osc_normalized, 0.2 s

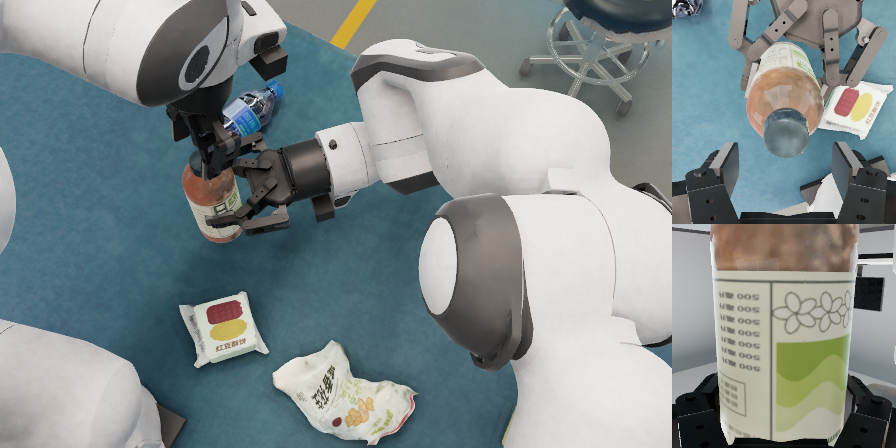R 309 252 154, -71 70 0, -70 -71 0, 55. L 313 249 280, -19 8 -98, -44 -90 1, 55. Camera 30 -77 1008, 35 18 -92, 46 -89 0

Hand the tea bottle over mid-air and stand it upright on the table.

[0.000, 0.000, 0.000, 0.000, 0.000, 0.000, 0.65, 0.004, -0.008, -0.056, 0.000, 0.000, 0.000, -0.29]
